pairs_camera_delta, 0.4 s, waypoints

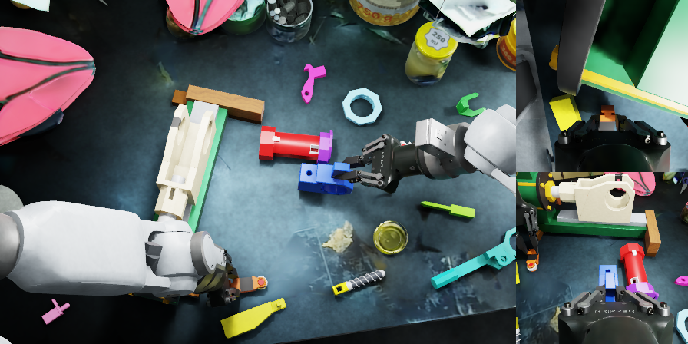R 133 0 1242, -71 13 69, 13 -94 31, 14. L -38 193 1262, 26 26 93, -12 -95 30, 23. Camera 1278, 0 -31 -95

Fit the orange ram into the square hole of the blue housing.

R: position x=+0 y=+5 z=+12 rotation rx=-0.2 ry=+0.2 rz=-0.1 grip=-14 | L: position x=+0 y=+0 z=+0 rotation rx=+0.0 ry=+0.1 rz=+0.0 grip=-23
